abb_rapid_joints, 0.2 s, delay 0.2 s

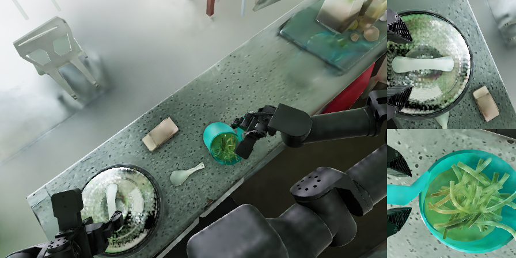R joints -28 -97 48 -148 18 34 60, 330 -337 116, 28 -7 -96, 87 44 22, 48. L joints -141 82 -115 -135 175 58 75, 305 228 308, 34 -13 -93, -37 -93 0, 65. Camera 153 28 1010, 30 -21 -93, -58 -82 0
T_ROB_R: MoveAbsJ [-27.6,-97.3,48.3,-148.1,17.9,34.1,60.3], vmax, fine, tool0;
T_ROB_R: g_MoveTo 48.3;
T_ROB_L: MoveAbsJ [-141.1,81.6,-114.8,-135.4,175.0,57.5,75.1], vmax, fine, tool0;
T_ROB_L: g_MoveTo 65.1;

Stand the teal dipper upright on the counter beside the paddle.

T_ROB_R: MoveAbsJ [-27.6,-97.3,48.3,-148.1,17.6,33.9,60.5], vmax, fine, tool0;
T_ROB_R: g_MoveTo 59.6;
T_ROB_L: g_MoveTo 65.0;
